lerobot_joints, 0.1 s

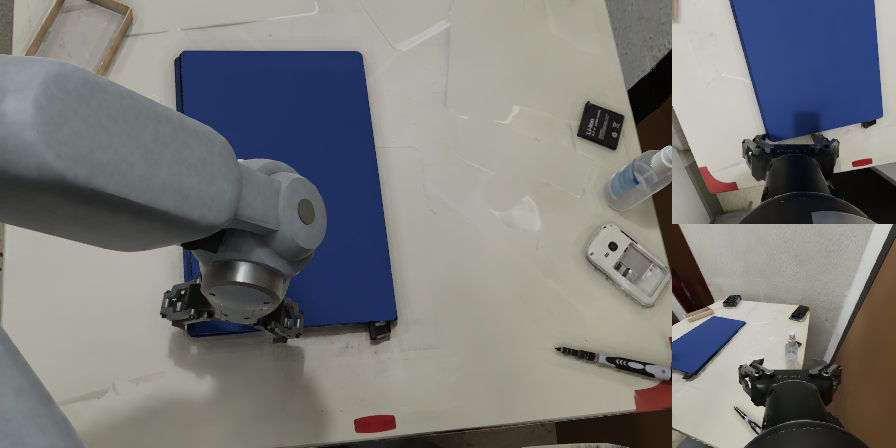R joints -121 72 70 135 21 -32 -38, 301 -329 158, 78 25 -58, 29 -96 -2, 102. L joints -34 -54 117 -121 -157 10 -45, 246 174 11, -9 4 -100, -19 -98 -2, 95. Camera 99 195 858, 30 -16 -94, -7 -99 15
{"right_j1.pos": -120.7, "right_j2.pos": 72.0, "right_j3.pos": 70.3, "right_j4.pos": 134.9, "right_j5.pos": 20.7, "right_j6.pos": -32.1, "right_j7.pos": -37.9, "right_grip.pos": 100, "left_j1.pos": -34.0, "left_j2.pos": -53.8, "left_j3.pos": 117.1, "left_j4.pos": -121.1, "left_j5.pos": -156.8, "left_j6.pos": 10.4, "left_j7.pos": -44.6, "left_grip.pos": 94}

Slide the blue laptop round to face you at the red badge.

{"right_j1.pos": -120.7, "right_j2.pos": 72.0, "right_j3.pos": 70.3, "right_j4.pos": 134.9, "right_j5.pos": 20.7, "right_j6.pos": -32.1, "right_j7.pos": -37.9, "right_grip.pos": 100, "left_j1.pos": -32.9, "left_j2.pos": -54.7, "left_j3.pos": 114.8, "left_j4.pos": -120.8, "left_j5.pos": -158.8, "left_j6.pos": 8.9, "left_j7.pos": -45.1, "left_grip.pos": 91}
